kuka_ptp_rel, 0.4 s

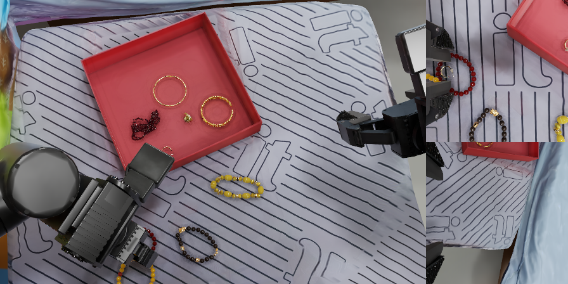R joints -32 -73 51 -131 -105 33 -59, 410 -248 173, 58 1 -82, 15 -98 9, 82. L joints -59 44 -88 -101 112 63 50, 289 158 15, -1 0 -100, -66 -75 1, 28. Camera 160 40 869, 31 -6 -95, -18 -98 0

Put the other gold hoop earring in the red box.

L: PTP_REL {A1 0.15, A2 0.45, A3 0.02, A4 -0.59, A5 -0.41, A6 -0.16, A7 -0.23}
L: GRIP(14.7)
